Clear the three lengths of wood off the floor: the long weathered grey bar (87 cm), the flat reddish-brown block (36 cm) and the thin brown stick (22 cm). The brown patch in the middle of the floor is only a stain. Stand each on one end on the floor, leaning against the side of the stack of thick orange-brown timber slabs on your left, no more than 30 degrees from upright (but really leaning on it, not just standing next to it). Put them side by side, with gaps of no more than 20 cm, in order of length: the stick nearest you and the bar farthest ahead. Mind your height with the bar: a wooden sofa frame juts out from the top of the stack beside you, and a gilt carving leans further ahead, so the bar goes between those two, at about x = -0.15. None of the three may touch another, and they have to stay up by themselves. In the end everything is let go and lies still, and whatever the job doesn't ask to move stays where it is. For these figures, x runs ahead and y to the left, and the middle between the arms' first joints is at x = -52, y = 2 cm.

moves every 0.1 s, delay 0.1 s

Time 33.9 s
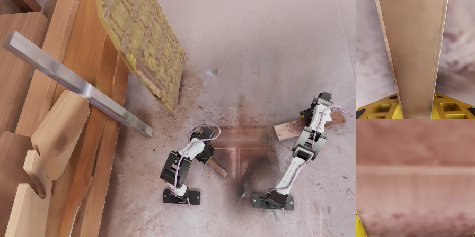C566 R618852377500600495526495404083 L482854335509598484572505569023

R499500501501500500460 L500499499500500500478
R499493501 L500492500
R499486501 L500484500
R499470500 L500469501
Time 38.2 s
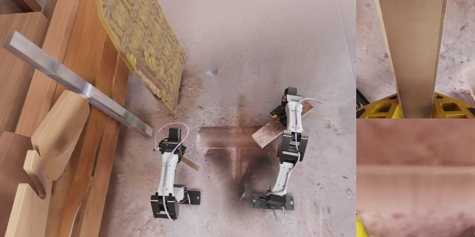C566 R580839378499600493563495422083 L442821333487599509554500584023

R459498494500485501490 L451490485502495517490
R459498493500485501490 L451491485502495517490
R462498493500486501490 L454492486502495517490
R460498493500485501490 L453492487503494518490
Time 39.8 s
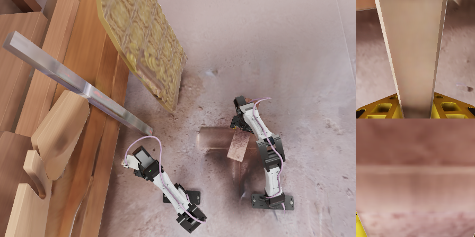C566 R527839370502600496596497471083 L391809317432573510521506598023

R463502486500485499490 L456488491504493522490
R468502488500487499490 L459489491504492521490
R466504488500486499490 L458490494503492522490
R464507489501485499490 L457491497504492523490
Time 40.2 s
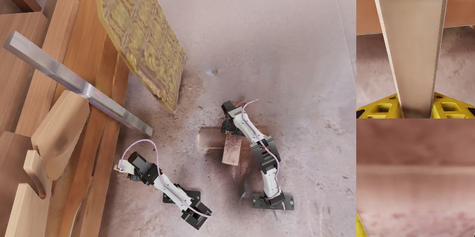C566 R515839365503600496599496485083 L381809314422562507513506599023

R468508491501486499490 L461493496503492522490
R466512492501484499490 L460497499503494517490
R467516493500482499490 L458499502503497513490
R477516497500486499490 L467496503504498511490
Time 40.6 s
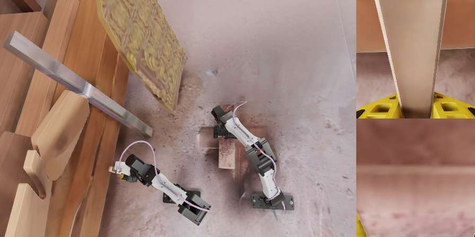C566 R505839361503600498600497497083 L372812312416554502507508599023

R482520499499488499490 L476502505504500510490
R488522500499490498490 L483506506504501509490
R489523500499491498490 L484512505504501507490
R492520500499493498490 L487507503504500506490
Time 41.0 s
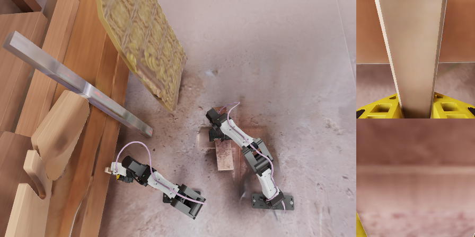C566 R500842360503600500600497509083 L366818312414551501506508600023

R494521499499494498490 L490503504504501507490
R497522500498496498490 L492501503504501507490
R499524499498497498490 L494505502503500506490
R501526497497497497490 L495506501503500505490
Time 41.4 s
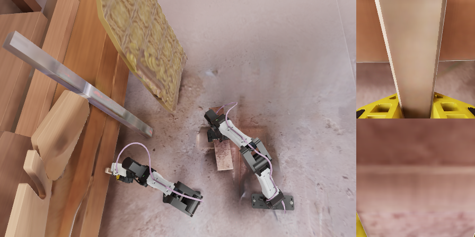C566 R498844361502600501599498511083 L365821313413549502506507600023

R502525496497498497490 L495503502503500505490
R502525496497498497490 L494502502503500505490
R502526496497498497490 L494503501502500505490
R502526495497498497490 L495505501502500504490
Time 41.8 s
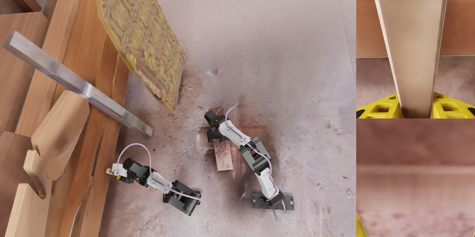C566 R498846361502600501599498512083 L364823313413549502506507600023

R502524495497498497490 L496503500502499504490
R502522495497498497490 L496499501503499504490
R502519496497498497490 L496497500503499505490
R502519495496498497490 L496497500503499504490
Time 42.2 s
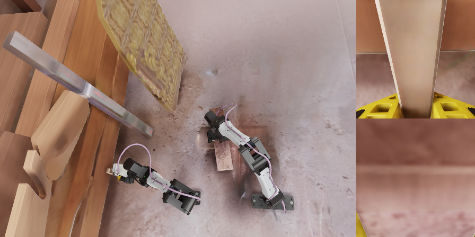C566 R498847361502600501599498512083 L364824313413549502507507600023

R503519495496498497490 L497498500502499504490
R503518495496498497490 L497498500502499504490
R502515495497498497490 L497498500502499503490
R502509496498498498490 L497497500502499503490
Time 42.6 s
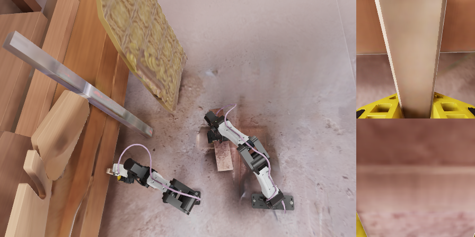C566 R498851360503600499599497512083 L364825314412547503506506600023

R501503497 L498497499
R500501498 L499498499
R500501498
hold
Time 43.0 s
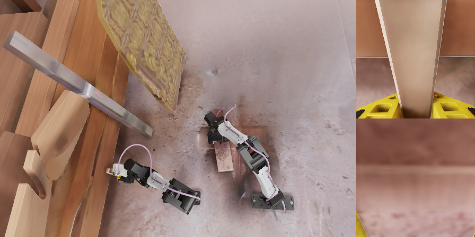C566 R498852360504600499599497513083 L363824314411546503506505600023

hold
hold
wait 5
R501501499499500500514 L500500500500500499531
R501501499499500500513 L500500500499500499531
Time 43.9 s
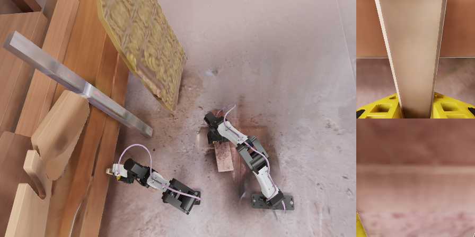C566 R498852360504600499599496513083 L363824313411545503506505600028

R501501499499500500512 L500500500499500499525
hold
hold
hold
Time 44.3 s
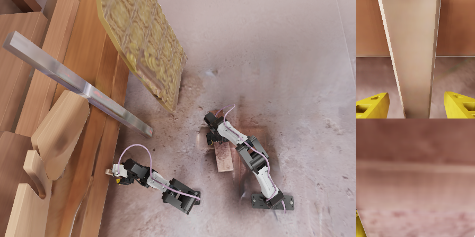C566 R498852360504600499599496516094 L363824313411546502505505600053

L499498501
L499498501
L499498501
hold
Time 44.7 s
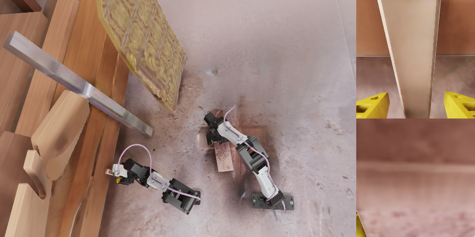C566 R498852360504600499599496514094 L363824313411546502505505600053

hold
hold
hold
hold
